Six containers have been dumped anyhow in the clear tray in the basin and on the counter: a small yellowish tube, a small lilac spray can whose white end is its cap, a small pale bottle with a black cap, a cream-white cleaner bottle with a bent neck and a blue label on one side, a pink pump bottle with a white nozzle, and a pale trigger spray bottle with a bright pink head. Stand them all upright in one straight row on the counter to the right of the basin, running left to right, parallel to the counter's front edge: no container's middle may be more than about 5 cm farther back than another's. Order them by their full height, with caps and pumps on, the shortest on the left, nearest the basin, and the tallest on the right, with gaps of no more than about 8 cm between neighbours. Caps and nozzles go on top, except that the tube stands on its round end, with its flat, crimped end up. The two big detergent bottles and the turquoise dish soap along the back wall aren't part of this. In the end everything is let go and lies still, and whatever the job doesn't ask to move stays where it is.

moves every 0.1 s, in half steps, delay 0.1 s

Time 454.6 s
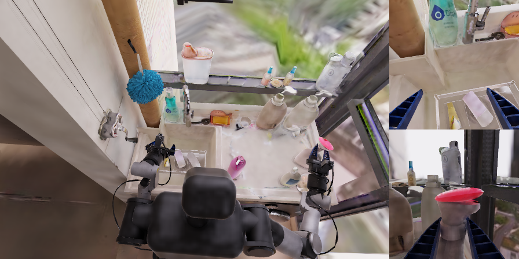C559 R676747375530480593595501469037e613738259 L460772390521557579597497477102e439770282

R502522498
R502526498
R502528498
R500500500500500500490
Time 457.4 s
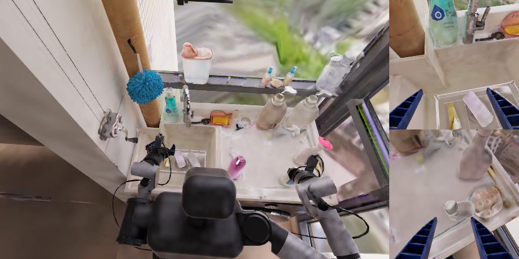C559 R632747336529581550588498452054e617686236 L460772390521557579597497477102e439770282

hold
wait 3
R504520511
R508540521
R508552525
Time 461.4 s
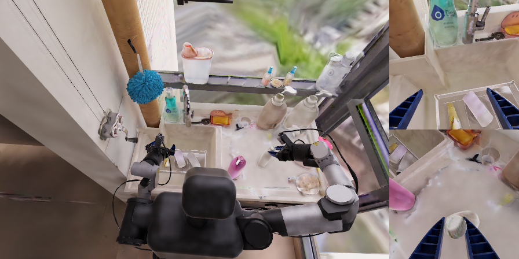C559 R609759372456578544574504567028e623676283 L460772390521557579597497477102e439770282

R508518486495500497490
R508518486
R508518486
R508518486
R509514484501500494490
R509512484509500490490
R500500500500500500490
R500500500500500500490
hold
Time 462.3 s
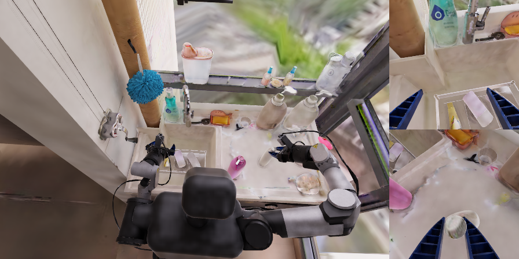C559 R610759371458578546574500567028e623676281 L460772390521557579597497477102e439770282

R501502496
hold
hold
hold
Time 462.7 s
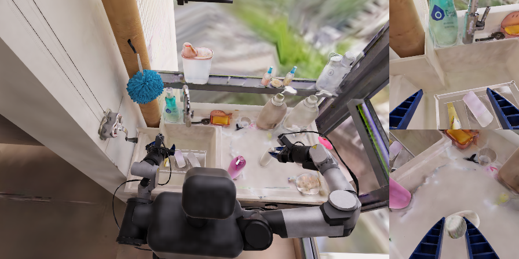C559 R610759371459578547574498568028e623677280 L460772390521557579597497477102e439770282

R500500498500500500531
R500500498500500500531
R500498500500500500522
hold
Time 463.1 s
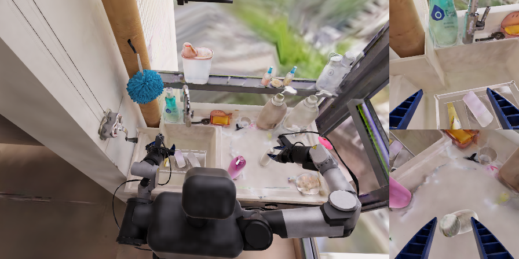C559 R611760371459578547574498567056e624677279 L460772390521557579597497477102e439770282

R514472487
R528450471
R514446465509502507500
R493456461514502512500
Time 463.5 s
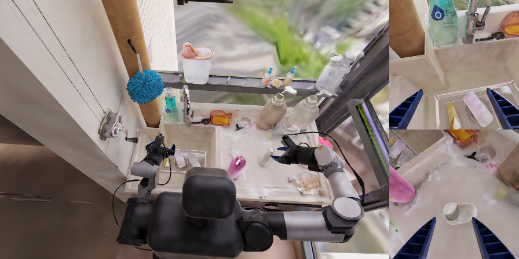C559 R613754366459578547574499568057e624680272 L460772390521557579597497477102e439770282

R452478443522502523514
R421494432530502531514
R396516428528502532530
R383528433523504529523
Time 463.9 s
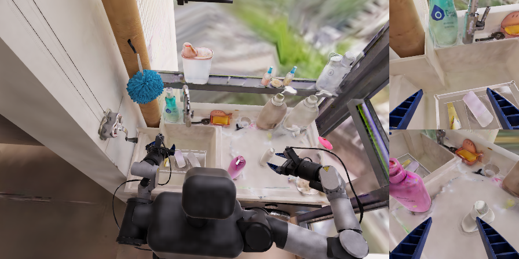C559 R605750356449564557574500567070e625690254 L460772390521557579597497477102e439770282

R380534439516502524520
R383536447514502520509
R405530467511500514505
R426526484506500511500
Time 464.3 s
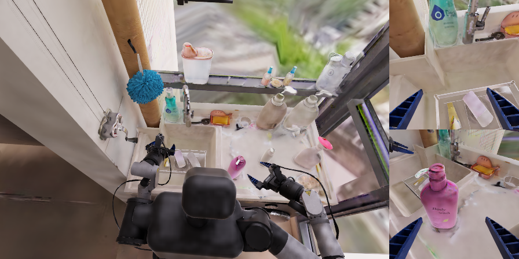C559 R580758344441545567576503565101e616705234 L460772390521557579597497477102e439770282

R463514498
R486502500
hold
hold
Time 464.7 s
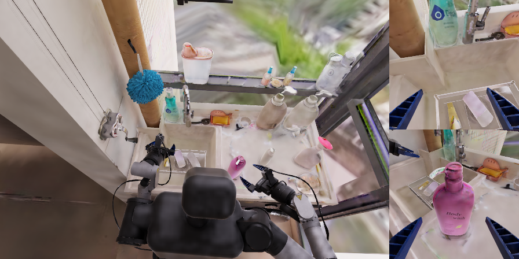C559 R573760342439542567576505565101e614708231 L460772390521557579597497477102e439770282

hold
R500500500
hold
R478514524
R455530548
R442532551
R445532548
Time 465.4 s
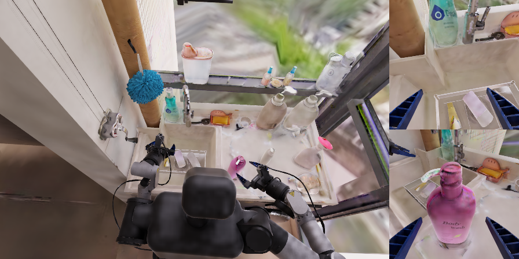C559 R568764349440542568576504564101e618710238 L460772390521557579597497477102e439770282

R459524533
R471516523
R486508513498498500469
R495504505500498500469
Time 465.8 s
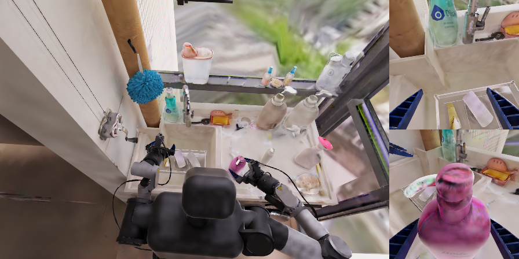C559 R561768355439541568576504565101e622711248 L460772390521557579597497477102e439770282

R498504500500500500482
R500504498500500500482
R500504498500500500482
hold
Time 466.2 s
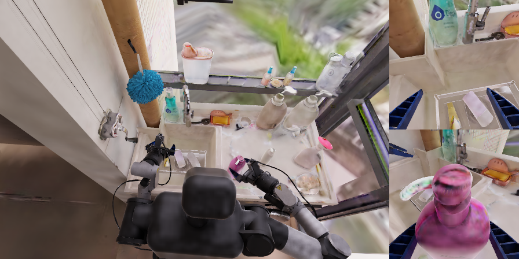C559 R560768356439541568575504565090e623711250 L460772390521557579597497477102e439770282

hold
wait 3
R504486497
R508468497498502500490
R538456500500508498490
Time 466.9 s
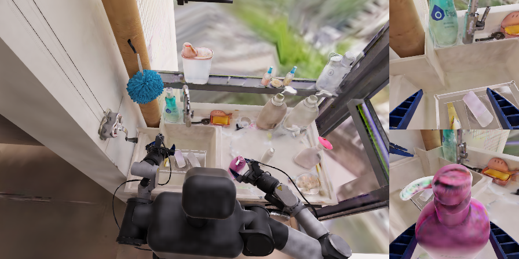C559 R561767355439542567576505565090e622710248 L460772390521557579597497477102e439770282

R567456501501514496490
R603470499499522494490
R623480497499526494490
R635488497499530494490
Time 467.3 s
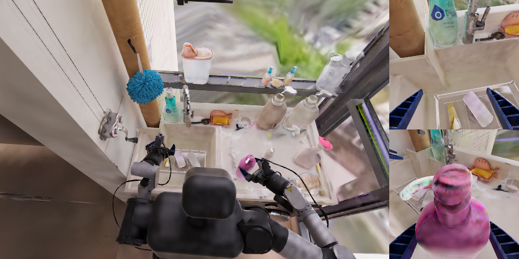C559 R576761355447545572582503557090e620705241 L460772390521557579597497477102e439770282

R635490497501530496490
R634492503501530496490
R636492509499530496490
R630494525499530496490
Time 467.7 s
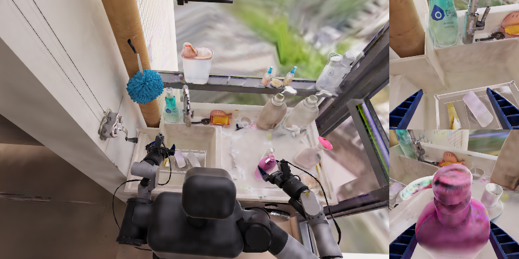C559 R600760354463547580591501542090e616707234 L460772390521557579597497477102e439770282

R628494537502532498490
R616496561506532499490
R606500577506532501490
R585508583507524503490e531506572
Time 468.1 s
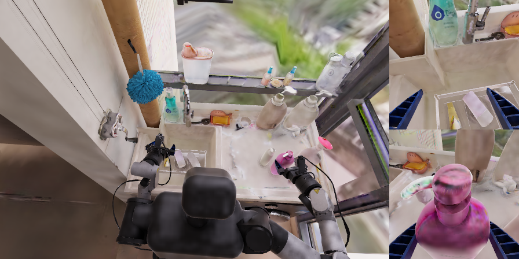C559 R628762362485548587599500517090e619707240 L460772390521557579597497477102e439770282

R572514579507520503490
R546524555507514503490
R522526535506506501490
R507526517
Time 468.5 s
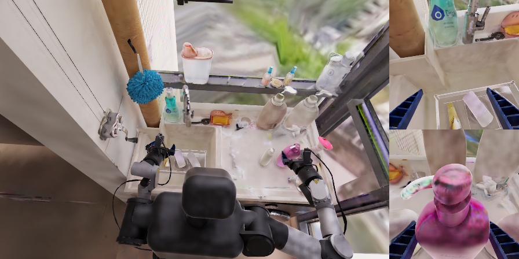C559 R641767374495545589600501505090e623711252 L460772390521557579597497477102e439770282

R504516510
R501504506
hold
hold
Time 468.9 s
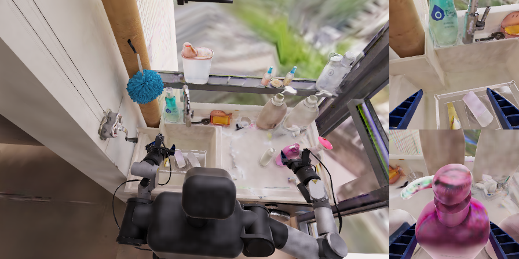C559 R642770376495543590600501504090e623715253 L460772390521557579597497477102e439770282

hold
R498502500498500500514
R500500498498500500513
R500500498500500500510
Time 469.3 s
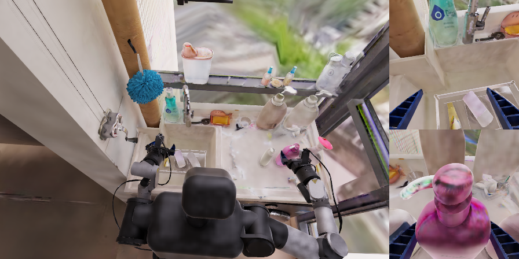C559 R642770376495544590600502505096e623715253 L460772390521557579597497477102e439770282

R500496500
R501480469
R504466439
R491472422502498500500
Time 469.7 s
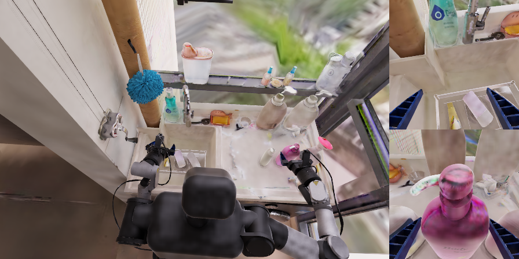C559 R641768372495544590600501505101e622715249 L460772390521557579597497477102e439770282

R473480423506494497500
R435504440511486494490
R407524457513482494490
R381536480513480496481
